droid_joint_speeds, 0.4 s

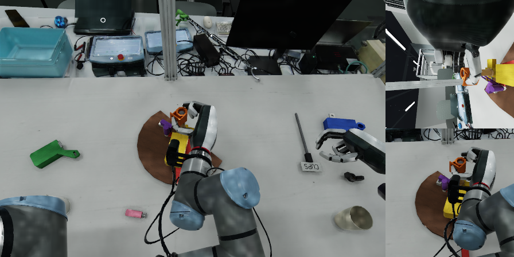R joints 40 -116 127 -193 -66 -37, 460 -506 226, 16 97 -19, 95 -21 -24, 37, tips -29 109 192, -30 161 193, -52 159 185, -19 106 114, -62 116 85. L joints -15 -166 -67 52 35 182, 591 -48 241, 48 51 -71, -72 69 0, 52, tips -66 -96 180, -64 -167 184, -84 -159 173, -37 -102 119, -79 -117 77. Camera 186 -29 844, 50 -7 -86, -6 -100 5

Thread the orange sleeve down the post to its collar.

[0.00, 0.00, 0.00, 0.00, 0.00, 0.00, 0.62, 0.000, 0.000, 0.000, 0.000, 0.000, 0.000, 0.000, 0.000, 0.000, 0.000, 0.000, 0.000, 0.000, 0.000, 0.000, 0.00, 0.02, -0.03, -0.01, 0.01, 0.01, 0.53, 0.000, 0.000, 0.000, 0.000, 0.000, 0.000, 0.000, 0.000, 0.000, 0.000, 0.000, 0.000, 0.000, 0.000, 0.000]
